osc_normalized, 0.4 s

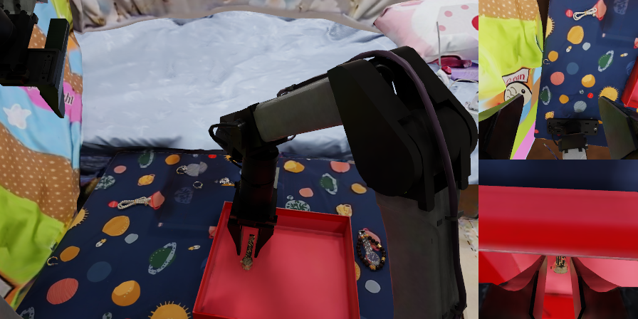R 269 -25 16, -2 7 -100, -19 -98 -6, 26. L 273 276 312, 50 2 -86, -1 -100 -3, 87. Camera -160 2 549, 79 -2 -61, -2 -100 0

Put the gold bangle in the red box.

[0.093, -0.022, 0.351, -0.015, -0.076, -0.012, 0.38, 0.000, 0.000, 0.000, 0.000, 0.000, 0.000, -1.00]
